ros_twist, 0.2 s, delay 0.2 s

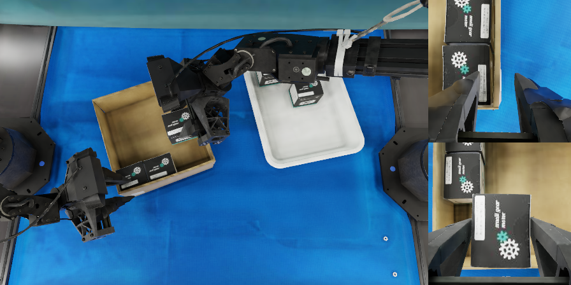R 63 70 138, -21 54 -81, 94 34 -2, 47. L -62 174 85, 23 -61 -76, -94 -34 0, 28. Camera -137 -4 687, 28 1 -96, 3 -100 -1

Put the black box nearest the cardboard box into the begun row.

right_twist: {linear: {x: 0.000, y: 0.000, z: 0.000}, angular: {x: 0.00, y: 0.00, z: 0.00}}
right_gripper: {position: 0.043}
left_twist: {linear: {x: 0.001, y: -0.002, z: 0.000}, angular: {x: 0.02, y: -0.02, z: 0.00}}
left_gripper: {position: 0.018}
